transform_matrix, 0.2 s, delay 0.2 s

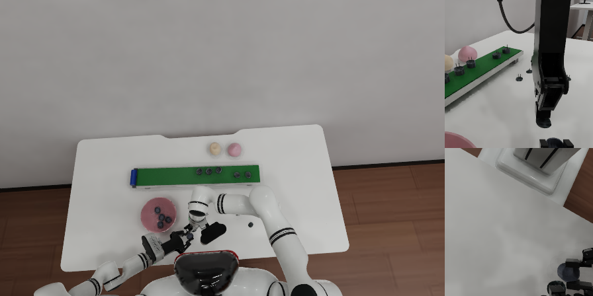R 251 67 85, -7 14 -99, -48 86 16, 1. L 221 97 58, 40 -75 -53, -88 -47 0, 23. Camera 65 -43 1296, 40 -2 -92, -8 -100 -1
right matrix: -0.874 -0.481 -0.068 0.251 -0.486 0.862 0.145 0.067 -0.011 0.159 -0.987 0.085; gripper: 0.001
left matrix: 0.247 -0.882 0.402 0.221 -0.466 -0.472 -0.749 0.097 0.850 -0.002 -0.527 0.058; gripper: 0.023

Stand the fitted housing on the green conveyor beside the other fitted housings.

right matrix: -0.874 -0.481 -0.069 0.251 -0.485 0.863 0.143 0.068 -0.010 0.159 -0.987 0.084; gripper: 0.000
left matrix: 0.250 -0.879 0.407 0.223 -0.462 -0.478 -0.748 0.098 0.851 -0.001 -0.525 0.060; gripper: 0.017
